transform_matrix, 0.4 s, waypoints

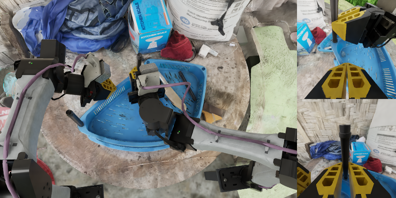R 340 53 252, 98 15 -12, 15 -99 0, 12. L 305 135 213, -3 -88 -47, -97 -8 23, 0. Camera 62 100 830, 31 -10 -95, -12 -99 7
right matrix: 0.117 0.147 0.982 0.340 0.013 -0.989 0.146 0.053 0.993 -0.004 -0.117 0.252; gripper: 0.012
left matrix: 0.242 -0.970 -0.035 0.305 -0.460 -0.083 -0.884 0.135 0.855 0.230 -0.466 0.213; gripper: 0.000

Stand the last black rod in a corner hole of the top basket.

right matrix: 0.115 0.142 0.983 0.337 0.005 -0.990 0.142 0.052 0.993 -0.012 -0.115 0.260; gripper: 0.034
left matrix: 0.276 -0.960 -0.055 0.303 -0.506 -0.097 -0.857 0.138 0.817 0.264 -0.513 0.196
